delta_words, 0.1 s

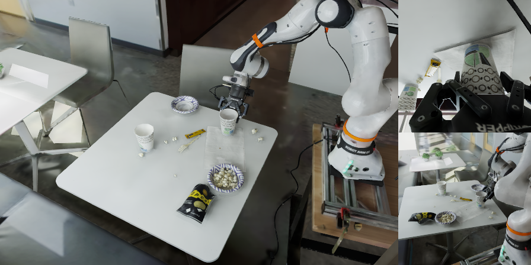R 141 926 1106, -29 78 -55, 89 0 -46, 78. Camera 997, 0 67 74, 100 0 0

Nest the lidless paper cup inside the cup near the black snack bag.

R right 3 up 16 near 3 tipaway 0 open 1
